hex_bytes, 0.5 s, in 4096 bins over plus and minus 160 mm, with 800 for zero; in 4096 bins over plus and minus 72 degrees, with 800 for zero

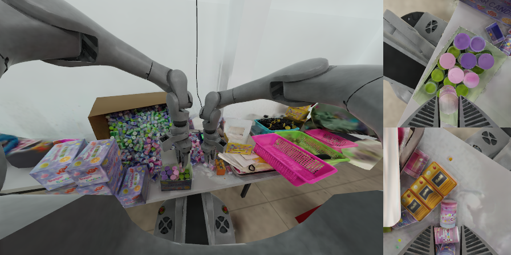R 121 530 492, 10 99 10, -71 14 -69, 37. L -49 450 390, 0 100 0, -62 0 78, 27. Base. Camera 603, 0 50 86, 100 0 0

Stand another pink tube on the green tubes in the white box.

7E57B383B810806833ADD7C88288437E17F07F2CBC800800800
